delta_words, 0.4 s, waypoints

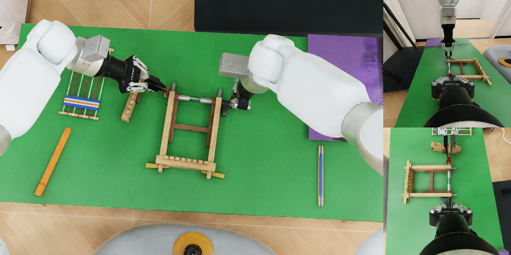R 102 1184 383, -20 98 0, 14 2 99, 16. L -69 1137 407, 75 65 -11, -15 0 -99, 9. Camera 1461, 0 97 26, 100 0 0

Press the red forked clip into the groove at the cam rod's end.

R tipaway 0 close 16 L left 1 down 8 away 1 ccw 1 tipright 2 close 9
